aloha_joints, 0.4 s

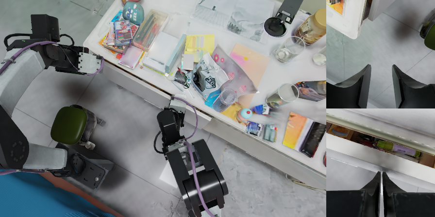R joints 49 139 57 47 28 16, 373 54 167, 83 23 -50, 29 -96 4, 3. L joints 30 92 62 -38 9 99, 315 450 349, 39 4 -92, -87 -31 -38, 36. Camera 153 -3 1028, 22 12 -97, 47 -88 0
[0.517, 1.611, 1.077, -0.663, 0.157, 1.733, 0.41, 0.848, 2.425, 1.000, 0.818, 0.488, 0.275, 0.03]

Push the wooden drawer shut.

[0.517, 1.611, 1.077, -0.663, 0.157, 1.733, 0.41, 0.821, 2.466, 1.039, 0.898, 0.488, 0.253, 0.04]
